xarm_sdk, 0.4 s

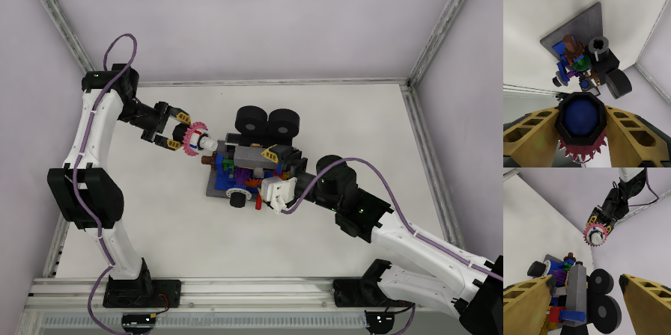R 223 -21 276, 49 84 -24, 58 -11 81, 81. L 350 186 248, 2 -72 -69, 83 -38 42, 50. Camera -159 -4 966, 49 2 -87, 0 -100 -2
right.set_servo_cartesian([223.2, -20.6, 275.9, 106.8, -32.5, 140.3])
right.set_gripper_position(743)
left.set_servo_cartesian([350.5, 185.8, 247.7, 148.9, 35.9, 46.0])
left.set_gripper_position(457)

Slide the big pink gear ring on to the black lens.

right.set_servo_cartesian([223.2, -20.6, 276.2, 106.7, -32.6, 140.3])
right.set_gripper_position(749)
left.set_servo_cartesian([400.8, 233.2, 212.0, 160.7, 31.1, 64.9])
left.set_gripper_position(81)
